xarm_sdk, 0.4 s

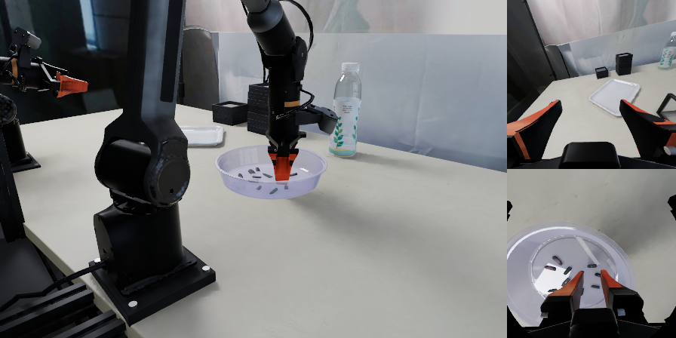R 321 -247 35, 1 0 -100, -79 -61 -1, 33. L 170 294 177, 98 3 -21, -1 -98 -17, 100. Camera -194 -637 289, 69 63 -36, 67 -74 0
right.set_servo_cartesian([320.9, -247.4, 35.1, -179.4, -0.2, -52.2])
right.set_gripper_position(283)
left.set_servo_cartesian([170.1, 293.7, 176.6, -140.2, -74.2, -39.1])
left.set_gripper_position(850)

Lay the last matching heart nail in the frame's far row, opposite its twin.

right.set_servo_cartesian([320.4, -250.1, 34.0, -179.5, -0.1, -52.7])
right.set_gripper_position(278)
left.set_servo_cartesian([170.1, 293.6, 176.6, -140.2, -74.2, -39.1])
